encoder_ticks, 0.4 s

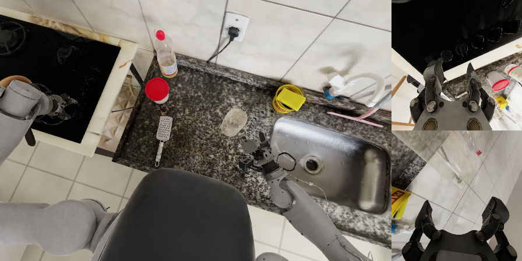R joints -32 -11 -4 -117 -175 20 32, 410 -168 168, 72 69 6, -55 52 65, 121. L joints 175 -15 -175 -101 -42 57 -42, 312 586 138, 25 8 -96, 92 -32 22, 52. Camera 187 -3 943, 22 7 -97, 29 -96 0
1681,1928,2008,721,54,2281,2408,121,4039,1874,53,903,1571,2699,1574,52

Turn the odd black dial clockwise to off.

2314,1575,1225,783,54,2133,2890,121,4043,1798,53,874,1360,2700,1778,50
